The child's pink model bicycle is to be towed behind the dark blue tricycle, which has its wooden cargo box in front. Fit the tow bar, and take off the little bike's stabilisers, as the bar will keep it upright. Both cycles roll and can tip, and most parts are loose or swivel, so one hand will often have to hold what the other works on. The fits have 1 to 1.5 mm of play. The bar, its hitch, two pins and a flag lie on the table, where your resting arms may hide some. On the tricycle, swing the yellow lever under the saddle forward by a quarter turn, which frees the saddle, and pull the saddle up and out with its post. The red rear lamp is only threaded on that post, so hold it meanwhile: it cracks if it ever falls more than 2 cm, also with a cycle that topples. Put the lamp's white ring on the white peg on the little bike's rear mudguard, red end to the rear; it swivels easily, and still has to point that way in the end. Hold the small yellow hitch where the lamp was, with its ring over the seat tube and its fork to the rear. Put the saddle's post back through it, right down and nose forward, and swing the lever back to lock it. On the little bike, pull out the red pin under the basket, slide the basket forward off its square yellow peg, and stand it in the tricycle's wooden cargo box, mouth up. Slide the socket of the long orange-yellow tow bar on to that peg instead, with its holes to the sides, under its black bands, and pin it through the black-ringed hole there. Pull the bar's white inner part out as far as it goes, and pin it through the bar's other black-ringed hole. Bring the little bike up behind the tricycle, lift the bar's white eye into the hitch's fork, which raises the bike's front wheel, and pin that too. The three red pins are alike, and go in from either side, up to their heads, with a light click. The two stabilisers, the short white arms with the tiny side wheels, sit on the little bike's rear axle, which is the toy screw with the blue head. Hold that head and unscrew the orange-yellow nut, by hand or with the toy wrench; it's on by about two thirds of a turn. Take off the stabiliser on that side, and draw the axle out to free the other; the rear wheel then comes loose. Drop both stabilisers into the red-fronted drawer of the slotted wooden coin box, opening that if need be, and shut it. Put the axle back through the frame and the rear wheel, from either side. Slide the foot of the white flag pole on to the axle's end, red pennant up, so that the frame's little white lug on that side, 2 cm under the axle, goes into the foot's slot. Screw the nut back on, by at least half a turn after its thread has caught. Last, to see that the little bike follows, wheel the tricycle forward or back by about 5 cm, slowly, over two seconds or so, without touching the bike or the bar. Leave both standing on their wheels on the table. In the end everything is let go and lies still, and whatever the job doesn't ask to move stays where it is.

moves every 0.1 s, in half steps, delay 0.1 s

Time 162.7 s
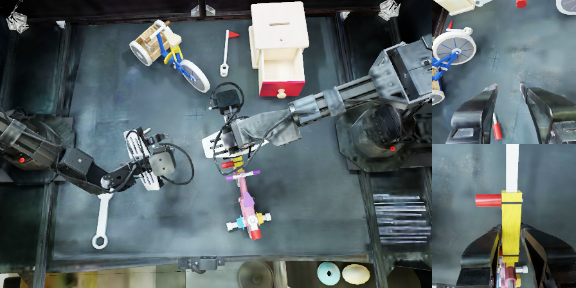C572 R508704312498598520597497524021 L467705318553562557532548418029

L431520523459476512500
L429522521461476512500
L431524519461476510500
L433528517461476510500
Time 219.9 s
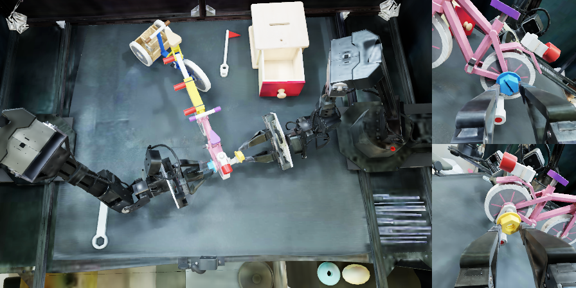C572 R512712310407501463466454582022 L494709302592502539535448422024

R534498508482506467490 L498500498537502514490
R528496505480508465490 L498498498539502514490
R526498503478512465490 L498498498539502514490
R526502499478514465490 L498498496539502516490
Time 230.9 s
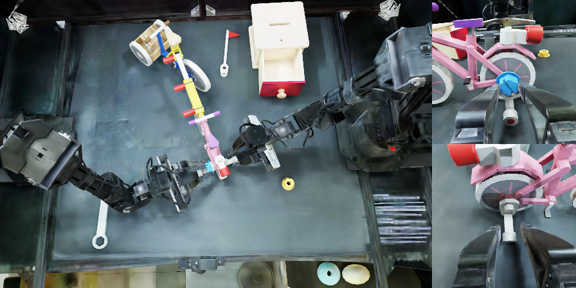C572 R505724309422555470462496592025 L492716303592501538538506408024

R488508493
R486508493
R490506492
R496502492
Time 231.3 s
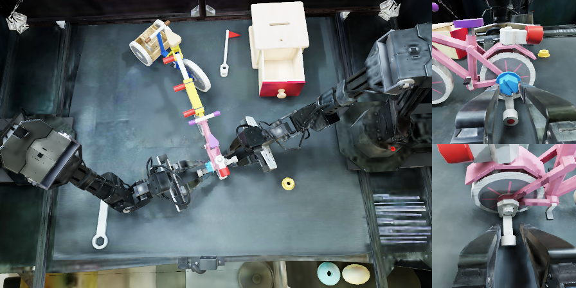C572 R503726310422555470462496592025 L492716303592501538538506408024

R498500490
R500498490
R500498492
R500498492
R500498492
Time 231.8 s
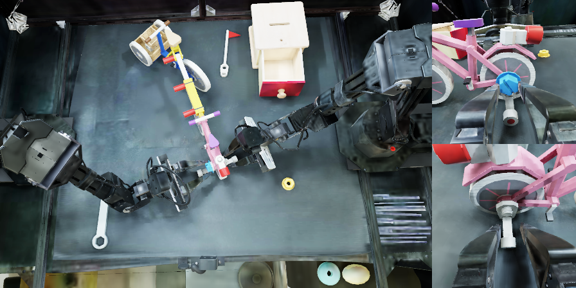C572 R503726309422555470462496592025 L492716303592501538538506408024

R500498494
hold
hold
hold
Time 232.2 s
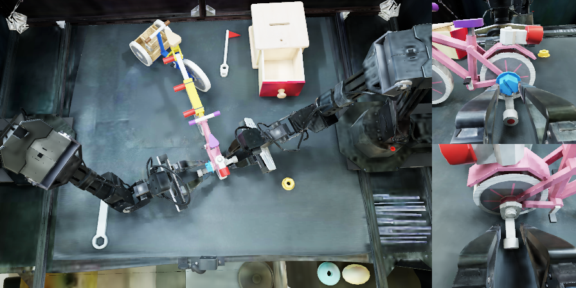C572 R503726308422555469461496592025 L492716303592501538538506408024

R500498500500500502475
R500498500500500502475
R500500500500500500488
R502502500500500500488
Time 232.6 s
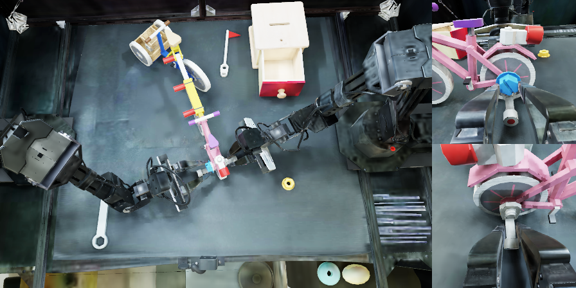C572 R503726308422554469461496592013 L492716303592501538538506408024

R502500500498500500488
R510502504
R516500507
R522502511
R524502511
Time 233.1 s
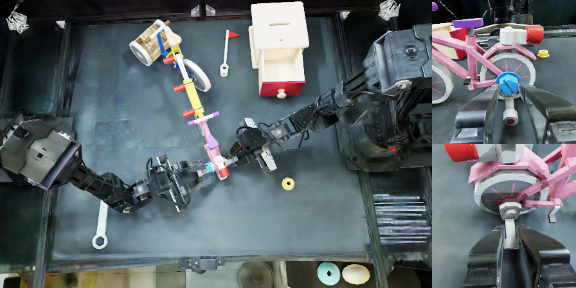C572 R504726308422554469460496592013 L492716303593501538538506408024

R522502509
R522500509
R521500513
R519500513
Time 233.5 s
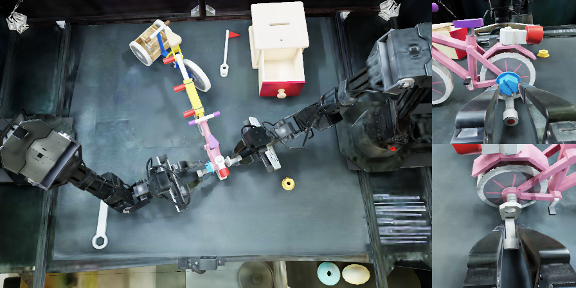C572 R506726309422554468460496592013 L492716303593501538538506408024

R516502511
R512504509
R508502506
R508502506
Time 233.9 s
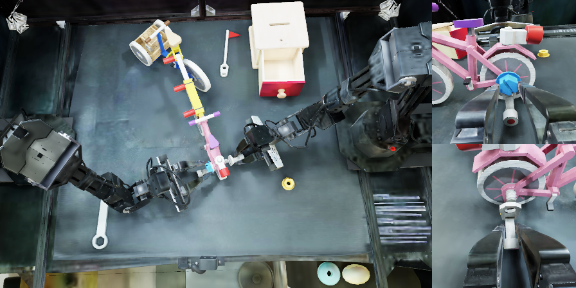C572 R508726310422554468460496592013 L492716303592501538538506408024

R508504508
R508504508
R506502506
R504500502
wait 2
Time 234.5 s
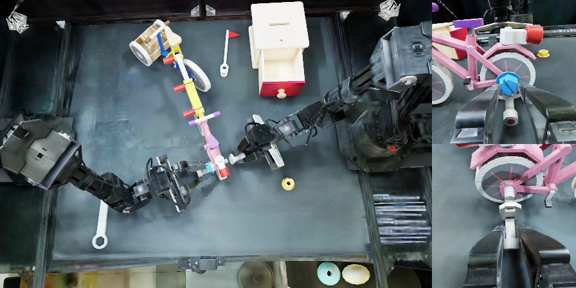C572 R508726311422554469461496592013 L492716303592501538538506408024

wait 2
R514480507510498502490 L500502502498498504490
R529460513518494503490 L500504502496498510490
R531454519530488505490 L502500502496498508490
R529464523538486506490
